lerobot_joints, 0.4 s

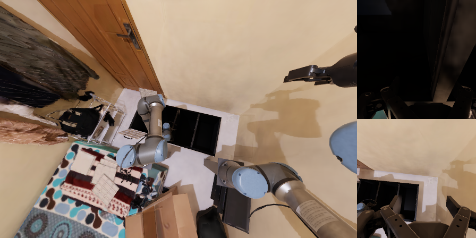R joints -73 -54 -111 -77 82 15, 374 -362 1275, 49 1 -87, -1 -100 -1, 88. L joints -71 -199 -106 13 100 22, 187 274 280, -41 4 -91, -10 -100 0, 88. Camera 71 -20 1598, 31 15 -94, 18 -98 -10
{"right_j1.pos": -72.7, "right_j2.pos": -53.9, "right_j3.pos": -111.3, "right_j4.pos": -76.7, "right_j5.pos": 82.1, "right_j6.pos": 15.0, "right_grip.pos": 100, "left_j1.pos": -70.8, "left_j2.pos": -198.8, "left_j3.pos": -106.4, "left_j4.pos": 13.1, "left_j5.pos": 100.2, "left_j6.pos": 22.0, "left_grip.pos": 100}

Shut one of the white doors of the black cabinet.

{"right_j1.pos": -72.7, "right_j2.pos": -53.9, "right_j3.pos": -111.3, "right_j4.pos": -76.7, "right_j5.pos": 82.1, "right_j6.pos": 15.0, "right_grip.pos": 100, "left_j1.pos": -71.0, "left_j2.pos": -198.6, "left_j3.pos": -106.7, "left_j4.pos": 12.6, "left_j5.pos": 100.2, "left_j6.pos": 21.8, "left_grip.pos": 100}
